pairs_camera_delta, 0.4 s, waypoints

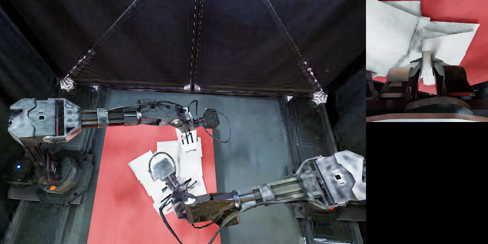R -39 206 699, -28 1 96, -81 53 -24, 12. L 32 61 797, 28 37 88, -19 -88 43, 11. Camera 848, 1 -45 -89

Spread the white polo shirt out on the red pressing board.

R: position x=-4 y=-4 z=-6 rotation rx=-0.1 ry=-1.1 rz=+0.4 grip=-12 | L: rotation rx=+0.0 ry=+0.1 rz=-0.1 grip=-11
